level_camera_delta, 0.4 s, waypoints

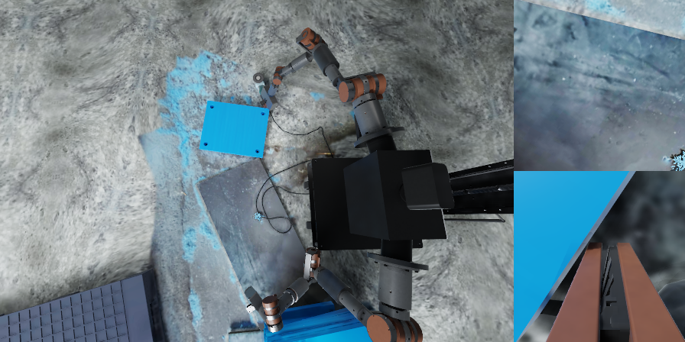R 66 1433 789, -22 98 -5, -43 -5 90, 0. L -14 1137 -378, -30 96 1, -59 -19 78, 72. Camera 1497, 0 98 21, 100 0 0

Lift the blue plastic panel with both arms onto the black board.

R502500486497500500500 L500500500
